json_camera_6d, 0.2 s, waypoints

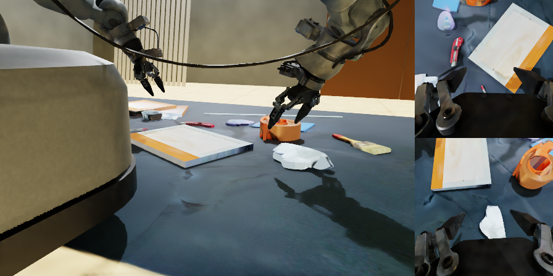R 185 -30 775, -32 72 62, 78 -16 60, 101. L -161 -147 1047, 49 86 12, -21 25 -94, 100. Camera 265, 0 -97 -26
{"right": {"position": [0.185, -0.030, 0.775], "rotation": [-0.531, -0.677, 0.510, 0.784, -0.163, 0.599], "gripper": 0.101}, "left": {"position": [-0.161, -0.147, 1.047], "rotation": [0.846, -0.435, -0.307, -0.213, 0.252, -0.944], "gripper": 0.100}}

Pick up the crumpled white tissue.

{"right": {"position": [0.186, -0.042, 0.767], "rotation": [-0.534, -0.675, 0.510, 0.783, -0.168, 0.599], "gripper": 0.101}, "left": {"position": [-0.161, -0.147, 1.047], "rotation": [0.846, -0.434, -0.309, -0.214, 0.254, -0.943], "gripper": 0.101}}
